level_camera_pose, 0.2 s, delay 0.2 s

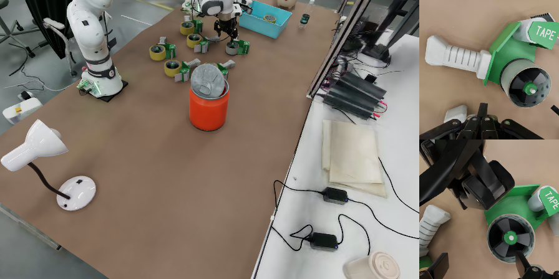R 152 773 1338, 15 94 30, 85 3 -52, 88. L 175 772 1416, -13 97 -21, 21 -18 -96, 0. Camera 863, 5 81 58, 100 -6 0
R538693584515594530585503448088 L544693604487597479521482404000

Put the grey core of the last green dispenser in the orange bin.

R545692584515594529586502449088 L550693603486597478527483405000
